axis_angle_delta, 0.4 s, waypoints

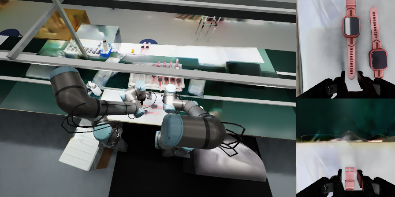R 318 -145 27, 0 0 -100, -100 2 0, 38. L 323 67 27, 0 0 -100, -100 2 0, 33. Camera -159 -21 1058, 47 3 -88, 10 -99 2

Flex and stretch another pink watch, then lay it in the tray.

right position: -0.1 -0.1 -0.8; rotation: 0.29 0.70 0.65 0.5; gripper: 3.6
left position: -0.2 0.0 -0.8; rotation: 0.23 0.97 0.05 0.3; gripper: 3.0
